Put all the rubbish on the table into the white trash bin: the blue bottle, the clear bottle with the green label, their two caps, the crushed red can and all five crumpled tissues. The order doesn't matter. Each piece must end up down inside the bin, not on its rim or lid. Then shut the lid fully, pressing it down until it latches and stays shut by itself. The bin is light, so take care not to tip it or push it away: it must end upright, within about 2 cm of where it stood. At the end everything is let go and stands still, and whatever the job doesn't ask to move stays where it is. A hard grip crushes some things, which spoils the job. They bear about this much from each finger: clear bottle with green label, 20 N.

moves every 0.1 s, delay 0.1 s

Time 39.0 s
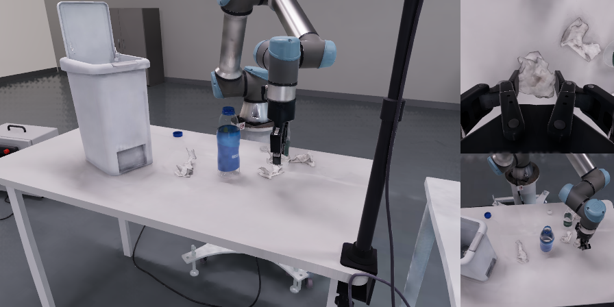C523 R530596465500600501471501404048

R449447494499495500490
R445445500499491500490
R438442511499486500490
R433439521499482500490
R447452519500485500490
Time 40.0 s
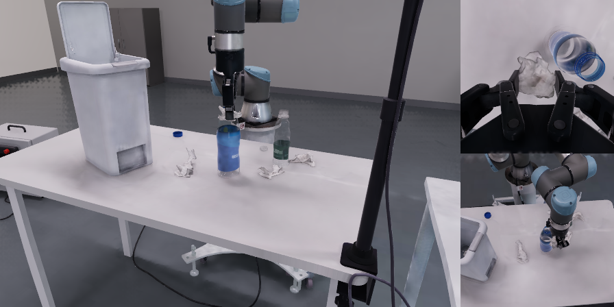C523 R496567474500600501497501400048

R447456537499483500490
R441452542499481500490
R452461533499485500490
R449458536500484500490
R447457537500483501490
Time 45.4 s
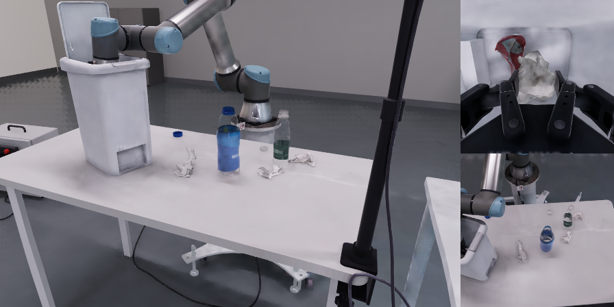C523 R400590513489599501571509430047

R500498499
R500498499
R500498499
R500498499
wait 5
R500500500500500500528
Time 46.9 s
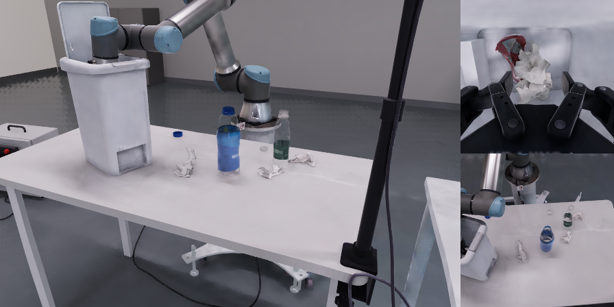C523 R400589513489599501571509430076

R506455495
R509437493499500498500
R512422495499500497500
R515413496499499497500
R513431498
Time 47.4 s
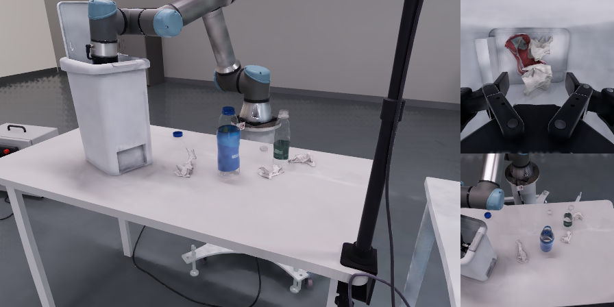C523 R403573511491600501571507430075

R515429501500500497500
R517427504
R518419505
R518412506
R514430505
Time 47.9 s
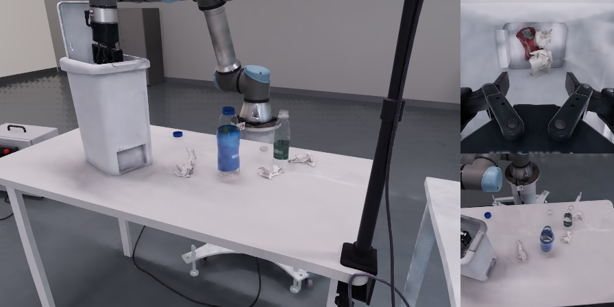C523 R407550511494600501571505430075

R522432502500501499500
R531434499499503499500
R546435494499504499500
R558436490499506499500
R568440487500507499500
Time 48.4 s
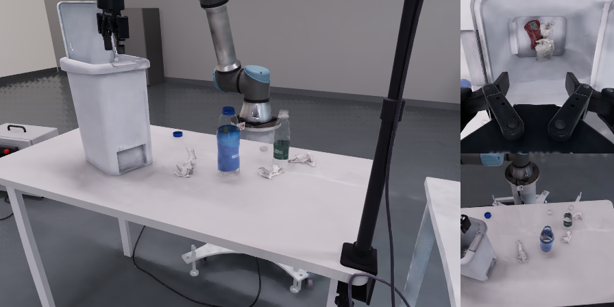C523 R416530511494600500569504428075

R555456490500505499500
R558458489500505499500
R561458488500506499500
R568455486500506499500
R573452484500507499500
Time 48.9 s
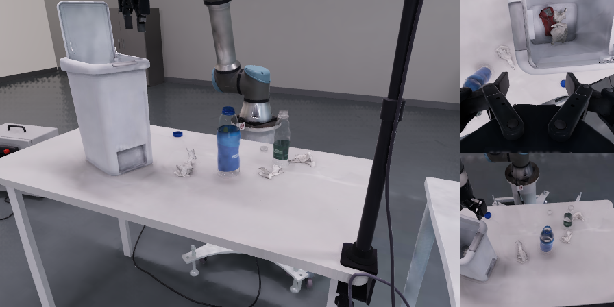C523 R435516507496600501565503424075

R577450484499507500500
R559461488499506500500
R560461488499506500500
R562460487500506499500
R568456485500506499500
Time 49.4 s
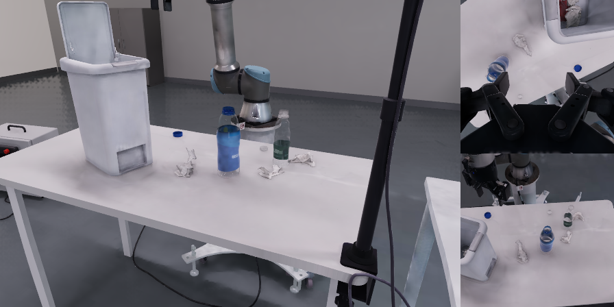C523 R455503503496600500560503420075

R574452484500507499500
R568457485500506499500
R561462487500506499500
R543474491500504500500
R528484494
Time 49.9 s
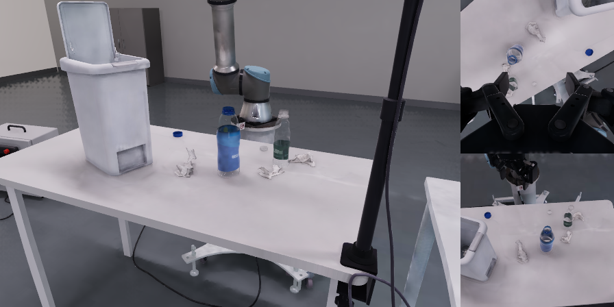C523 R475490499497600500554502416075

R515492497
R508497498
R503499499
hold
hold
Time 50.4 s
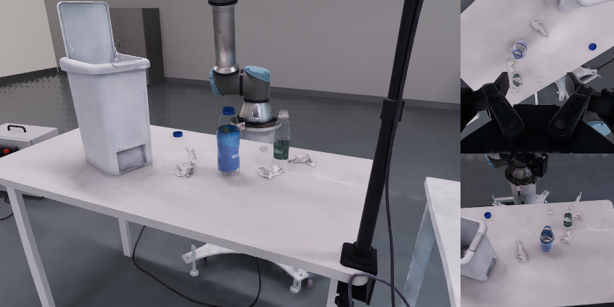C523 R479487498497600500553502415075

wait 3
R500504497
R503512490
R508525478500501499500
R514541465500503499500
R522560453500504499500
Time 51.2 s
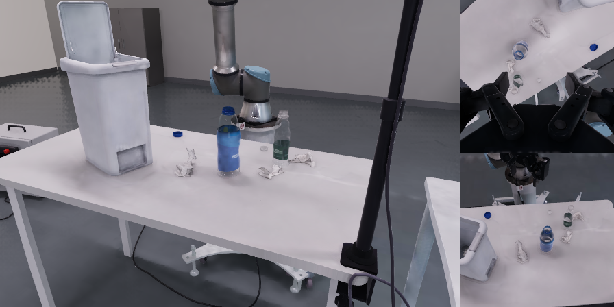C523 R480491495497600500553502415075

R530579443500505499500
R538597439499506499500
R545614438499507499500
R537593454499505499500
R542603459500506499500
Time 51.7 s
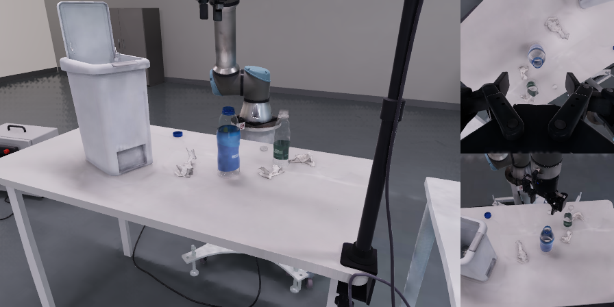C523 R490517477498600500548501412075

R547614466500506499500
R539592475500505499500
R545606480500506499500
R549616489500506499500
R540594494500505500500
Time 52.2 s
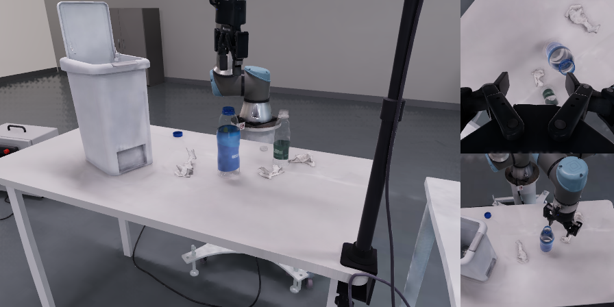C523 R502548469498600500543501410075

R544605502500505500500
R546610512500506499500
R548618522500506499500
R538594521500505499500
R536592528500505499500
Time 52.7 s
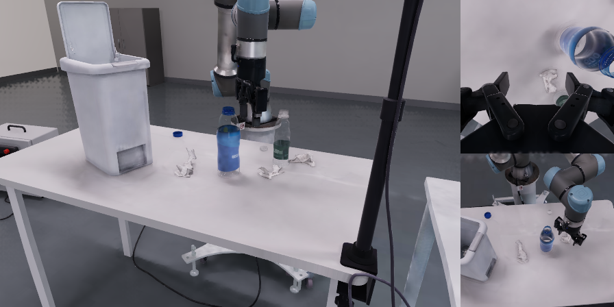C523 R515581471499600500538500407075

R533586533500505499500
R531583538500505499500
R528576540500505499500
R523563537500504500500
R517546529500503500500
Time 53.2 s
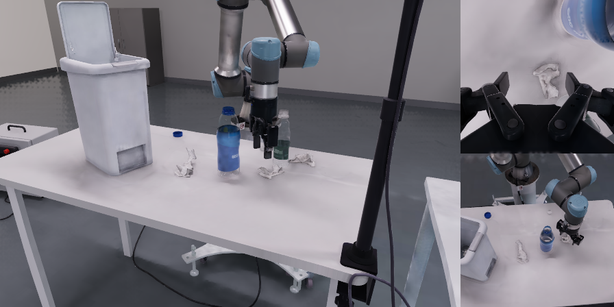C523 R524605481500600500533500406075

R511530520
R507517512
R504509506
R502504503
R502502501
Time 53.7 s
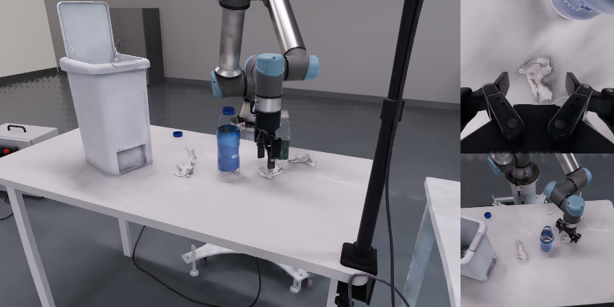C523 R527612486500600500531500405075

hold
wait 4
R499505500
R499511500
R499517499
R499521500
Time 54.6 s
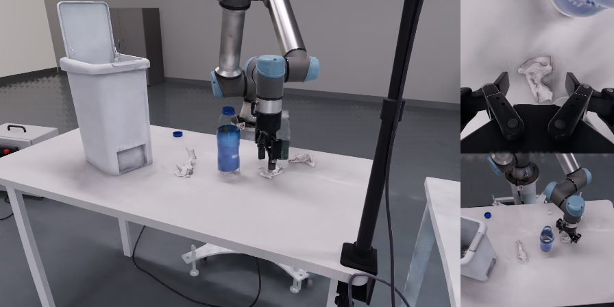C523 R527614486500600500531500405075

R499521500
R499517500
R499514501
R499510501500500500460
R499507501500500500460
